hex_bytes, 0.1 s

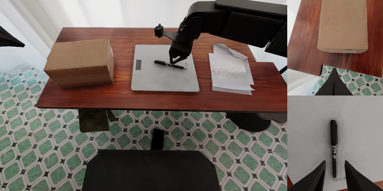R 116 372 385, -19 98 6, 31 0 95, 33. L -396 262 342, 54 78 30, 14 27 -95, 0. Base. Camera 432, -1 87 50, 100 1 0

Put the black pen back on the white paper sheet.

7FC8027F5800800800A8F800800800800800800FFF800800800
